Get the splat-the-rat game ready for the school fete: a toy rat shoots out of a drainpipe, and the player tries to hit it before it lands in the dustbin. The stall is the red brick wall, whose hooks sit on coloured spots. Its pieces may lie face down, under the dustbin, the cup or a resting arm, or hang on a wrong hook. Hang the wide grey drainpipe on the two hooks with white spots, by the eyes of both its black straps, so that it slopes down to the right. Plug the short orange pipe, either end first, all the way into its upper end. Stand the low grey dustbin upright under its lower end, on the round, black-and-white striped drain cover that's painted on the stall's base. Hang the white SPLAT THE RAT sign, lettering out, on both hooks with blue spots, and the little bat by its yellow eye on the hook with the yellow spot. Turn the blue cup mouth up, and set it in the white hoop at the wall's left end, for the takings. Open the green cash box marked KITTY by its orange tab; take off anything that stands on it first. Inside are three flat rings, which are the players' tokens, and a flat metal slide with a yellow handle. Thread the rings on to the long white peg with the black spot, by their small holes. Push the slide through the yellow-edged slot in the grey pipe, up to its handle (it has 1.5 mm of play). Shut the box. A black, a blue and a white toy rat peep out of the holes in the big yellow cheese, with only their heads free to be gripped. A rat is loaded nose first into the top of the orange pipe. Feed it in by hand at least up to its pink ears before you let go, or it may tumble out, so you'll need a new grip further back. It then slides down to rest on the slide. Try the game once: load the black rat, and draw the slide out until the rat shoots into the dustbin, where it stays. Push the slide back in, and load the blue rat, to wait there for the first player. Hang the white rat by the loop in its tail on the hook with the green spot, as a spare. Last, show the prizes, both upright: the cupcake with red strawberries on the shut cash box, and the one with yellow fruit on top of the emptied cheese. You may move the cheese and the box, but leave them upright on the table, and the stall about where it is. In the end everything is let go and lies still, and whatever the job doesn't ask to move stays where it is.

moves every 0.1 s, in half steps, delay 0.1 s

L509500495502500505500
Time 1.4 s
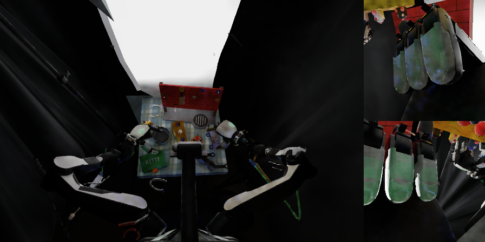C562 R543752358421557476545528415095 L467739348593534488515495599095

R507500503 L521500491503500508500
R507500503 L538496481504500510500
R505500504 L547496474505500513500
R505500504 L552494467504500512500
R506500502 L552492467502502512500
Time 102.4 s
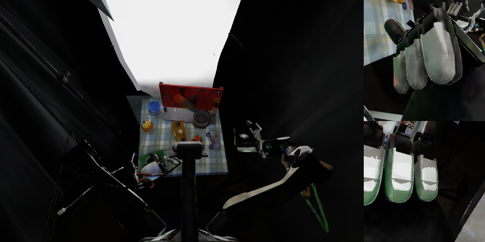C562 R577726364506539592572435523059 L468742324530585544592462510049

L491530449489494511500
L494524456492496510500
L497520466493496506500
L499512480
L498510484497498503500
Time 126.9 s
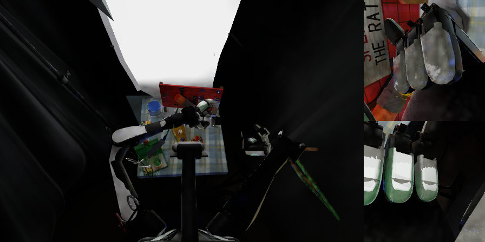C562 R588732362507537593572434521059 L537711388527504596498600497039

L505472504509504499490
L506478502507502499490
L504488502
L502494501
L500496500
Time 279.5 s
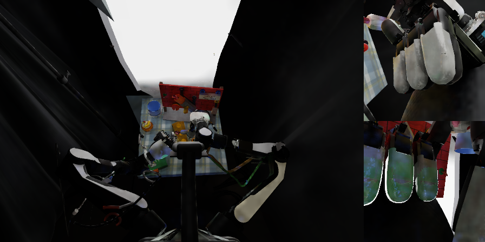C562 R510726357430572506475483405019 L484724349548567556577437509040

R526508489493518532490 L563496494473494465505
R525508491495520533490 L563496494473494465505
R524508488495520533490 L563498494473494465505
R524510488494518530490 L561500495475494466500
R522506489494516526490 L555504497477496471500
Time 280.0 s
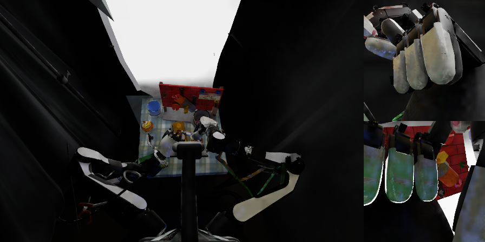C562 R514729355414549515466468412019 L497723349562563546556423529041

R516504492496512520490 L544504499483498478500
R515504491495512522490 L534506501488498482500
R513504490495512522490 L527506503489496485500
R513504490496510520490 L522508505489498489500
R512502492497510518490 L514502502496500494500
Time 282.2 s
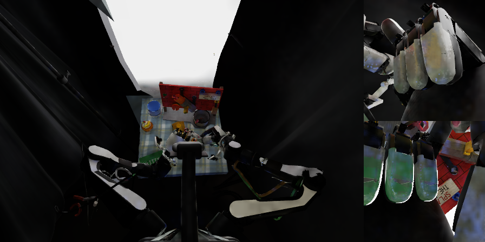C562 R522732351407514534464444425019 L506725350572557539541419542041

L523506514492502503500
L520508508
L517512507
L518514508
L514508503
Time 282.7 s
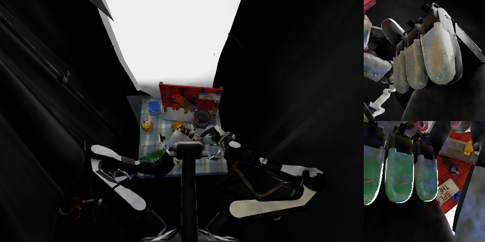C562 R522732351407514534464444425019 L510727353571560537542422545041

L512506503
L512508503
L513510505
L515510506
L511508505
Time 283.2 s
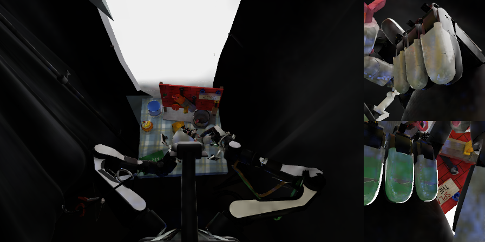C562 R522732351407514534464444425019 L513729354571560537542422545041

L508504501500500500460
L504500500500500500460
L503500499500500500470
L503500499498500499482
L503500499498500499482
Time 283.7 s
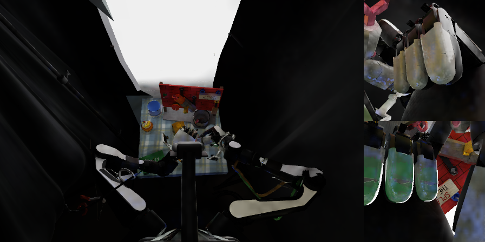C562 R522732350407514534465444425019 L514730354571560537542422545022

L503500499500500500482
hold
hold
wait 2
R500500500500500500523
R500500500500500500523
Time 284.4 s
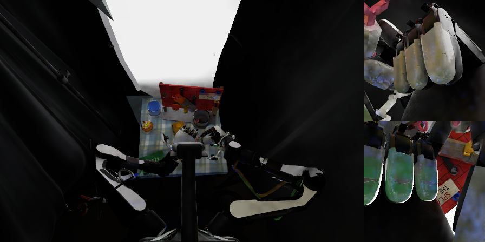C562 R522732350407514534464444425019 L514730354571560537542422546022

R500500500500500500519
R500500500500500500511
R500500500500500500508
R500500500500500500506
R500500500500500500505
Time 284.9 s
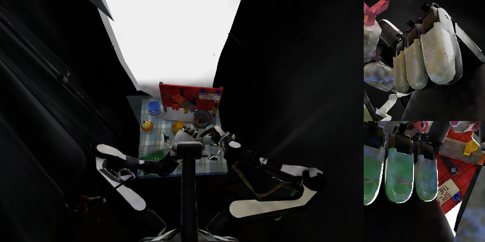C562 R522732350407514534464444425031 L514730354571560537542422546022

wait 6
R510498496 L490498509504502506490
R523496492 L482498517510504513490
R540494486 L467494532519504523490
R554494485502502496500 L456494544525502530490
R545502490505500487511 L448492552528502533490
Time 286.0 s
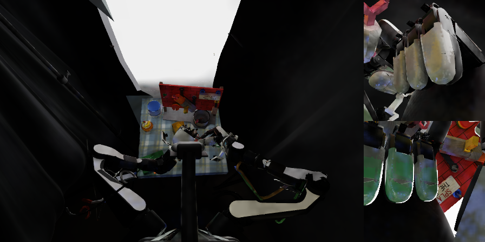C562 R526731348407513533465444425031 L511730358565565540553424537022

R529512497510496480511 L446492551529504534490
R511524505513490473527 L445492551529504534490
R500534504513488469524 L445492551529502536490
R495540507514486467535 L446492551529502536490
R491544505514484467527 L446490551527502535490
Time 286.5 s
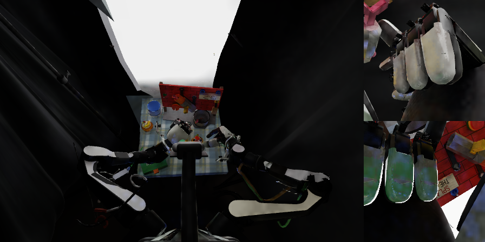C562 R531735350409529531460460418052 L501729367550569552573434518022

R491546505513484469535 L447490550527502535490
R491546505513484469528 L447490550527502535490
R493548506514486467521 L449490550528502533490
R492548508514486467513 L449490550528502533490
R487548505513484469509 L449490550527502535490
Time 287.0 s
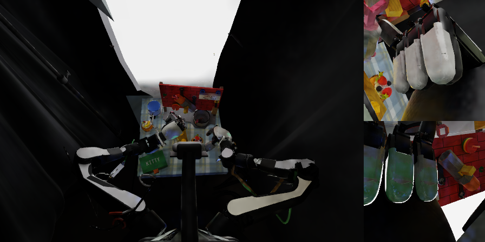C562 R531745351417550525462483409085 L491727378533568565589454502022

R482548506514484471506 L450488549527502535490
R481540505512488477505 L451488551527502535490
R480532502507490483505 L455490546526500532490
R483520499504494491500 L468492535517500522490
R490510498 L478494528514500519490
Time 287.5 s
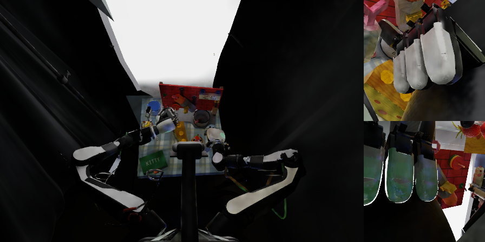C562 R529754353426563524469499405089 L481725388518560578598480493022

R496504498 L482494527515502517490
L482496527513500516490
L484496524510500513490
L491498516507500509490
L495498513506500507490
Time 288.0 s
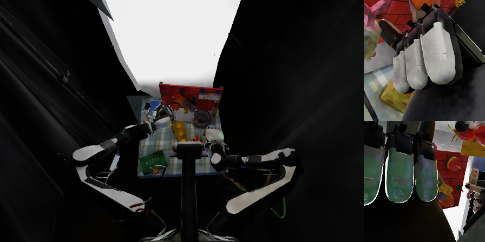C562 R528755353427564523469500405089 L477723393511554584599494491022

R500502500 L497498514506502507490
L498498516505502509490
R498500499 L495498517507500509490
L497498514506500507490
L499500508
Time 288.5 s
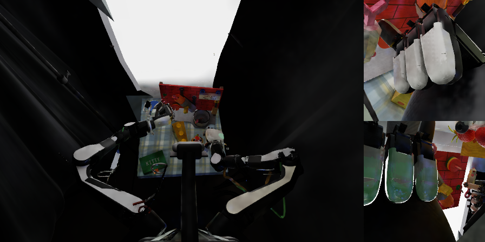C562 R528755353427564523469500405089 L476723397509551586599501490022

hold
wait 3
L501500503
L502500505499502497490
L502500512
L500500515
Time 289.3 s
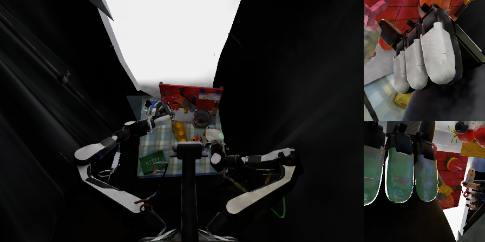C562 R528755353427564523469500405089 L476723398509550586599501489022

L502500512
L502500512
L504500512
L502500512
L504502512
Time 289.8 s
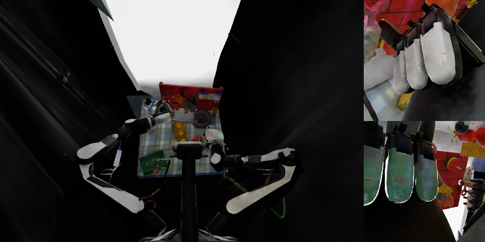C562 R528755353427564523469500405089 L476723401509550586599501489022

L504506512
L502504510
L501508507
L501510507
L501512507
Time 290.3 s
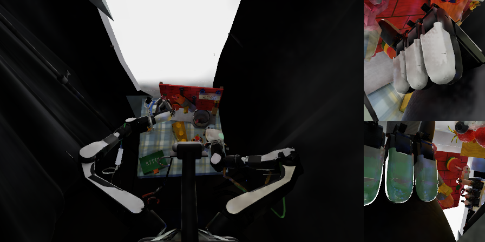C562 R528755353427564523469500405089 L476724403509550586599501489022

L502512505
L501512503
L502508501
L500504500
hold
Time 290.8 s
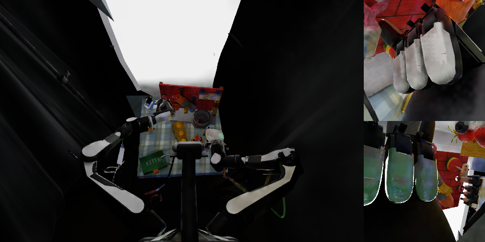C562 R528755353427564523469500405089 L476726405509550586599501489022

hold
L500502500498500499523
L500502500500500500523
L500502500500500500519
L500502500500500500511
L500500500500500500508
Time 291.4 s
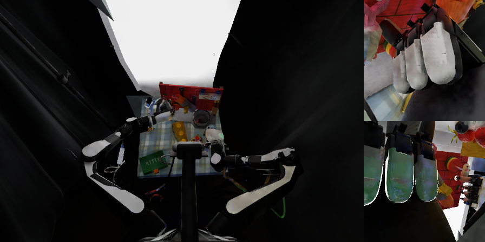C562 R528755353427564523469500405089 L476726405509550586599501489032

L500500500500500500506
L500500500500500500506
L500500500500500500505
L500500500500500500505
L500500500500500500505
L500500500500500500505
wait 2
L498494488
L498488478
L493480458
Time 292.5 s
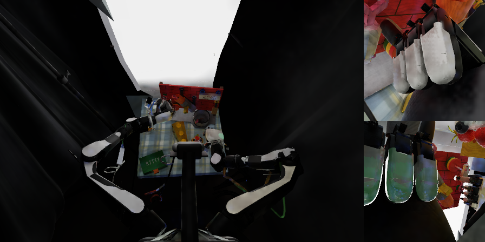C562 R528755353427564523469500405090 L477726404510550586599501489035

L487474447
L471492440496498500521
L457514441493496501521
L455522451493496501517
L457530458493496501530
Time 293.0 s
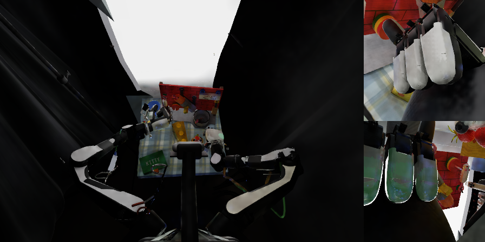C562 R528755353427564523469500405090 L472725392509552585599500489047

L454538459493496501527
L450548458491496501521
L468532474494498500513
L471532477494498500525
L466540473494496500523
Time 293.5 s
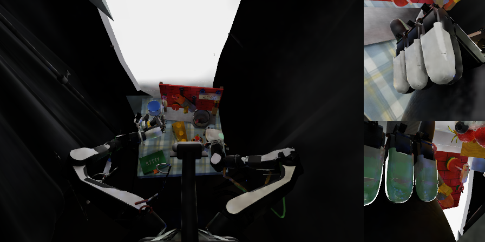C562 R528755353427564523469500405090 L462733383506556582600500492071

L455556466490496502518
L472538478493498501512
L475534483496498500508
L475536481496496500506
L471546477493496501505
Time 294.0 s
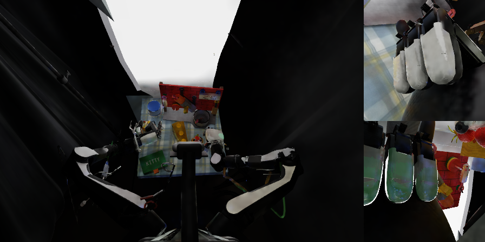C562 R528755353427564523469500405090 L455742378504560580600500495087

L478538480496498500505
L484528487
L486522492498498499500
L490520494
L492516494497498501500
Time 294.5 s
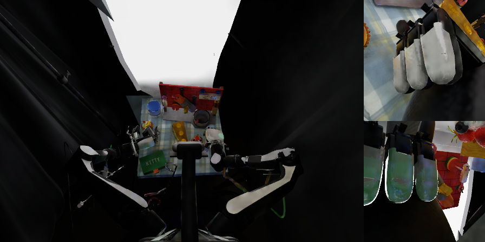C562 R528755353427564523469500405090 L450749374502562578600501497088

L493516495
L493514497498498499500
L491514496
L493514495
L497508497
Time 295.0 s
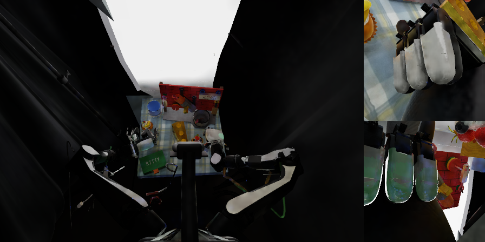C562 R528755353427564523469500405090 L448753373501564577600501498088

hold
hold
hold
L500508511
L502518522498500499500
L501516518
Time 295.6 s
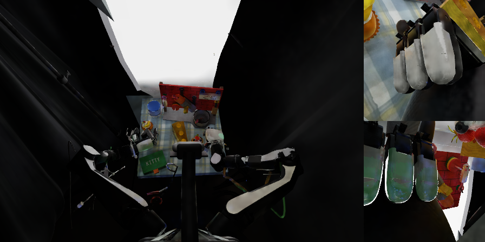C562 R528755353427564523469500405090 L447754374501564577600500498088

L504512517
L502512516
L503514519
L502508512
L502508510
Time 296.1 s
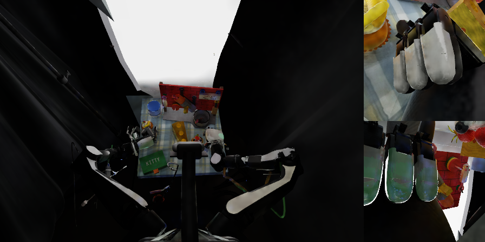C562 R528755353427564523469500405090 L447758378501564577600500499088

L502508510
L503510514
L503510514
L504508510
L504504506501500498460
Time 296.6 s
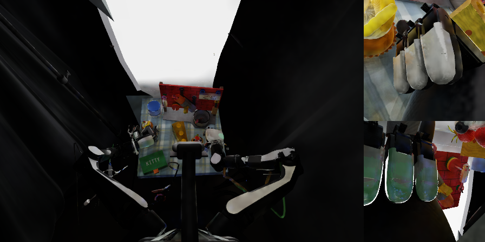C562 R528755353427564523469500405090 L447760380501564577600500499088

L503502503499500497460
L502500501498500499460
L500498500500500500460
L500500500500500500460
L500500500500500500460
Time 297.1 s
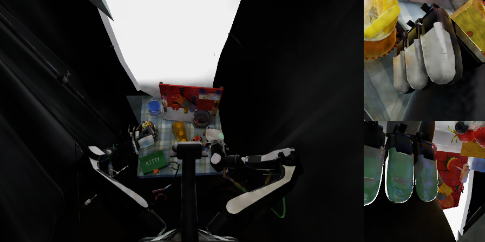C562 R528755353427564523469500405090 L447760381501564576600500499057

L502500501500500500460
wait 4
L500486500
L500474500
L500452500
L500436500502502501490
